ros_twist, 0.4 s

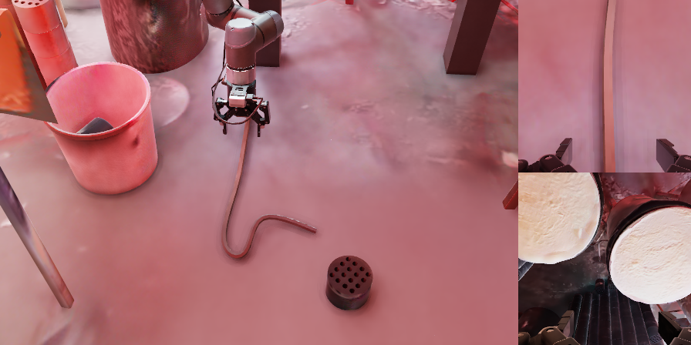R 373 -379 1159, 46 -1 -89, 3 100 0, 88. L -385 339 46, -20 0 -98, 4 100 0, 88. Camera -1491 173 1205, 64 7 -76, 9 -100 -2

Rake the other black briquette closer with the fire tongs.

right_twist: {linear: {x: 0.000, y: 0.000, z: 0.000}, angular: {x: 0.00, y: 0.00, z: 0.00}}
right_gripper: {position: 0.088}
left_twist: {linear: {x: -0.001, y: 0.002, z: 0.001}, angular: {x: 0.01, y: 0.00, z: -0.02}}
left_gripper: {position: 0.088}
